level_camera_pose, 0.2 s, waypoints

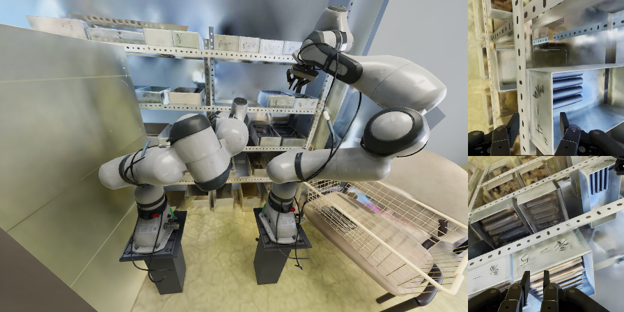R 335 69 934, -6 79 61, -95 -24 21, 21. L 21 419 976, -5 82 57, -7 -57 82, 54. Camera 516, 2 50 87, 100 -5 0
R584517483494579561405476521021 L505605494495582557493443582054

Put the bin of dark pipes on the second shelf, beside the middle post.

R584517483494579561405476521020 L506609498495582557493443582066
